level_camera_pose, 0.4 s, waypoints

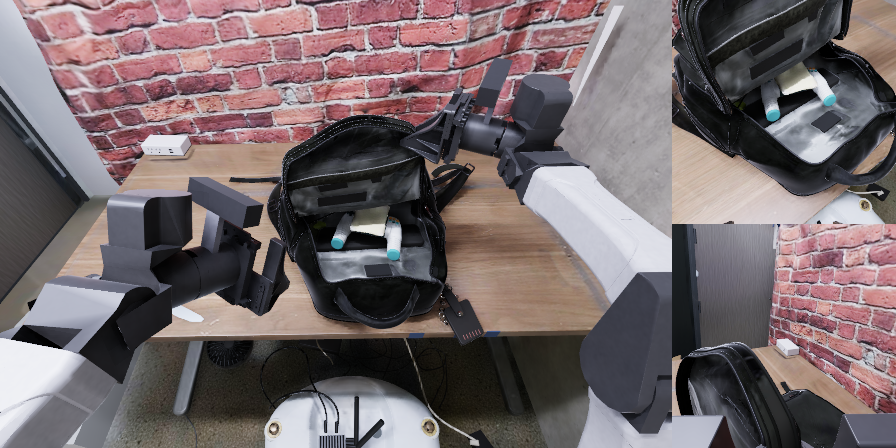R 127 316 506, -87 0 49, 48 -9 87, 22. L -117 402 273, 47 55 69, 83 -1 -56, 73. Camera 632, -1 73 69, 100 2 0
R532579377413500549548491587022 L471600318547555569583499444073

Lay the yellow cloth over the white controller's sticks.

R533588368412500548547480586019 L471600318547555569583499444074
